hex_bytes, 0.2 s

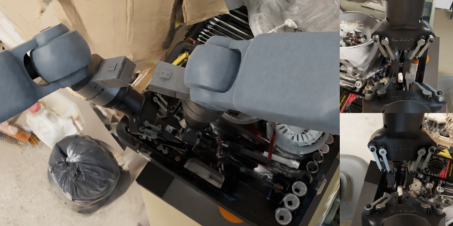R 33 811 292, -11 99 3, 29 0 96, 9. L 18 810 296, 66 72 -20, -30 0 -96, 23. Camera 874, 0 92 39, 100 0 0

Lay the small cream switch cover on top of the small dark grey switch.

800800800800800800F548037F67EB8098057FDC47
